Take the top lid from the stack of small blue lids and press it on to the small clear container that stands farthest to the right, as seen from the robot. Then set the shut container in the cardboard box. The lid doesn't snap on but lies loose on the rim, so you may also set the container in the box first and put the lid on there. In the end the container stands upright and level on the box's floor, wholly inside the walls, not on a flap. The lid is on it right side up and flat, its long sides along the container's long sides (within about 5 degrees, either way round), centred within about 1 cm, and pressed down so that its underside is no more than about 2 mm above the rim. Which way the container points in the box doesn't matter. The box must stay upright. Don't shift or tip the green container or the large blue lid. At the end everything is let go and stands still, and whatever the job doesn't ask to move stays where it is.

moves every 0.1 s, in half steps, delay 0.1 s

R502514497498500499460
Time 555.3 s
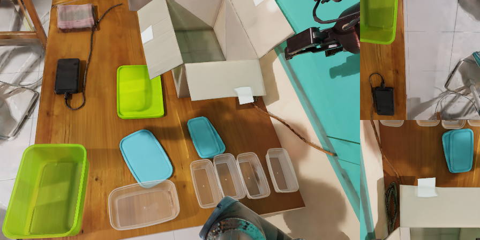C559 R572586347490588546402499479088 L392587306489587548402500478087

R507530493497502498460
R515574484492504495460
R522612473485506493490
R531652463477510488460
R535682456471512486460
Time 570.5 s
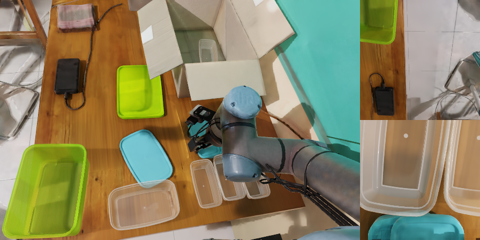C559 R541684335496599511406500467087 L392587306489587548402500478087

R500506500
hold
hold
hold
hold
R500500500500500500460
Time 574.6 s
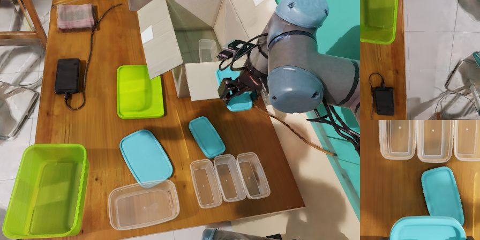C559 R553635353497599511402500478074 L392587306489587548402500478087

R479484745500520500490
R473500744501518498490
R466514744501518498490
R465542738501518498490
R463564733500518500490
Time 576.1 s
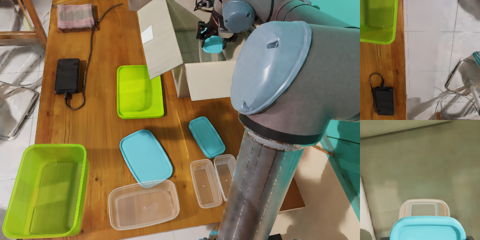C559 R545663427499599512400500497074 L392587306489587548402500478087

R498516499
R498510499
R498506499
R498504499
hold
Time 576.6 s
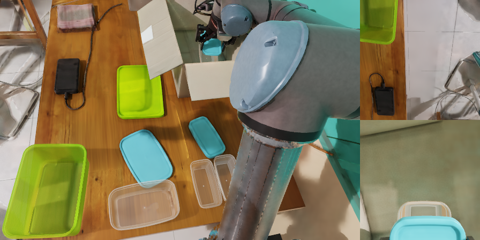C559 R544665427499599512400500497074 L392587306489587548402500478087

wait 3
R501508498
R502520497
R503538495
R505554496
R504556498
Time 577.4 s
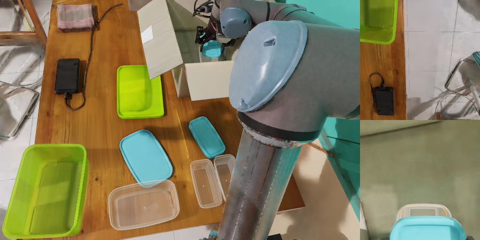C559 R544668427500599512400500497074 L392587306489587548402500478087

R504556498
R503546499
R503538499
R502530501
R502524501
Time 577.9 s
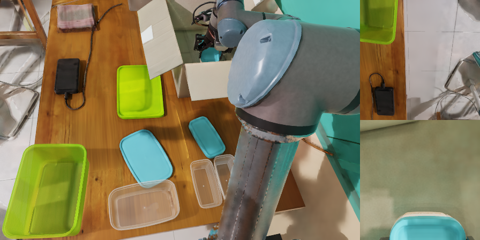C559 R544675427500599512400500497074 L392587306489587548402500478087

R502516501
R502510501
R502506501
hold
hold
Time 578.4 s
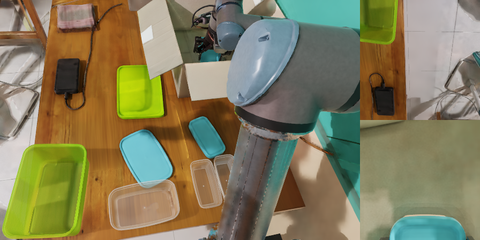C559 R545677427500599512400500497074 L392587306489587548402500478087

hold
hold
R501500498498500499514
R501500498498500499514
R501500498498500499514
R500500500500500500514
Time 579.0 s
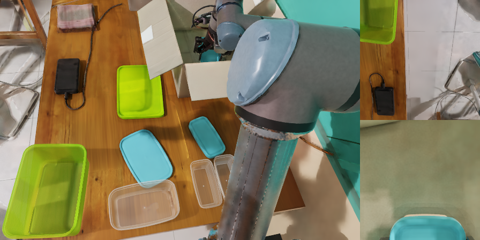C559 R545678427500599512400500497074 L392587306489587548402500478087

R500482500500500500514
R499458502
R494404501
R493354503
R488310500
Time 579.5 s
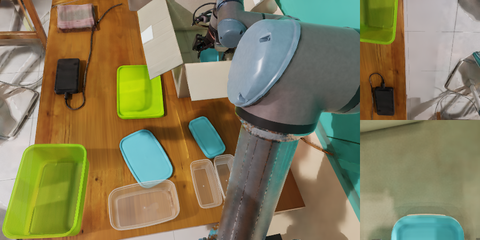C559 R545674426500599511400500497088 L392587306489587548402500478087

R482280498
R477280495
R473288494
R475324494
R477356495
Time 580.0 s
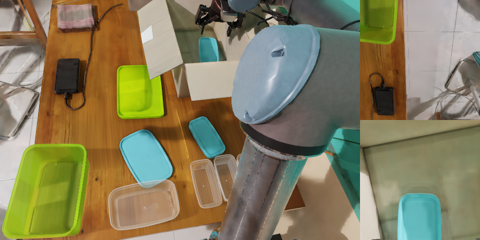C559 R543645426500599511400500497088 L392587306489587548402500478087

R483396496
R488426497
R491454499
R494470498
R496482500
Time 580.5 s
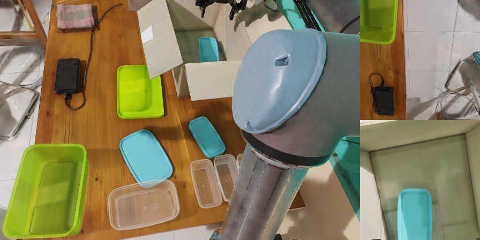C559 R540630426500599511400500497088 L392587306489587548402500478087

R496488500
R497490501
R497492501
R497492501
R497494501
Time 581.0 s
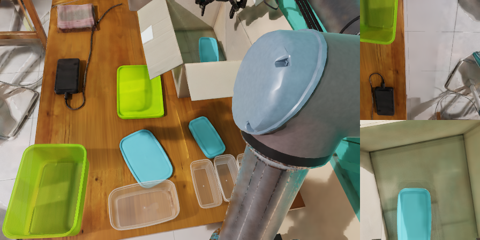C559 R540629426500599511400500497088 L392587306489587548402500478087

R500496500
hold
hold
hold
hold
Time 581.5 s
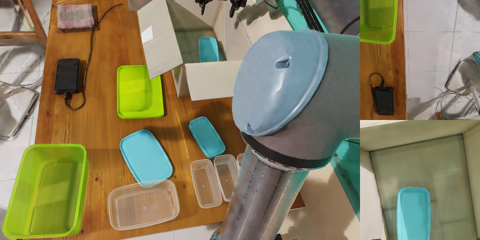C559 R540628426500599512400500497088 L392587306489587548402500478087

hold
hold
hold
hold
hold
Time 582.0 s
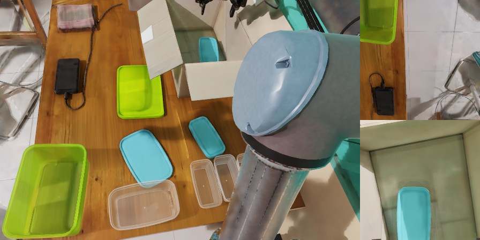C559 R540628426500599512400500497088 L392587306489587548402500478087

hold
hold
hold
hold
hold
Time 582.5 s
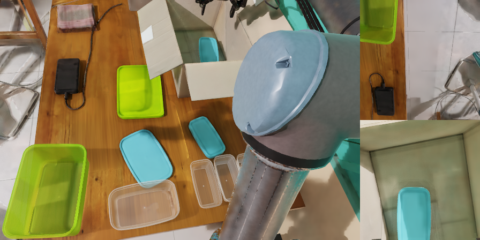C559 R540628426500599512400500497088 L392587306489587548402500478087

done
